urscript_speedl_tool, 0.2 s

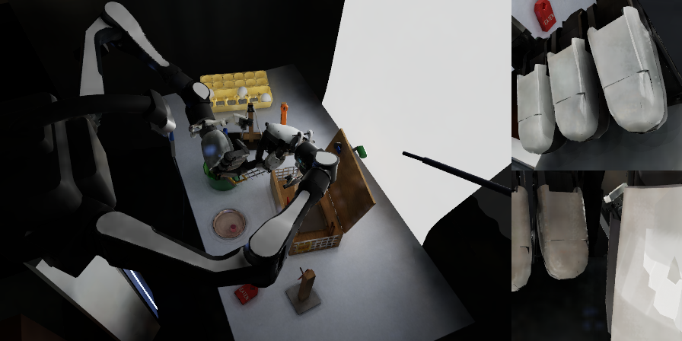R 5 822 647, -88 46 -11, 12 -1 -99, 10, tips 34 90 67, 35 53 72, 22 72 5, 35 72 -11, 51 70 -24. L -36 842 642, 23 97 -7, 10 -10 -99, 9, tips 38 -88 69, 36 -52 70, 19 -71 12, 34 -70 -2, 41 -78 -26. Camera 1023, 0 80 60, 100 0 0

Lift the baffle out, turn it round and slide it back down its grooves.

speedl(in_tool([0.000, 0.000, 0.000, 0.00, 0.00, 0.00]), a=5) # right
rq_move(255) # right
set_thumb([0.000, 0.000, 0.000]) # right
set_index([0.000, 0.000, 0.000]) # right
set_middle([0.000, 0.000, 0.000]) # right
set_ring([0.000, 0.000, 0.000]) # right
set_little([0.000, 0.000, 0.000]) # right
speedl(in_tool([-0.001, 0.001, -0.001, 0.00, 0.00, 0.01]), a=5) # left
rq_move(147) # left
set_thumb([-0.003, -0.033, 0.011]) # left
set_index([0.002, 0.025, 0.010]) # left
set_middle([0.000, 0.000, 0.000]) # left
set_ring([0.000, 0.000, 0.000]) # left
set_little([0.000, 0.000, 0.000]) # left
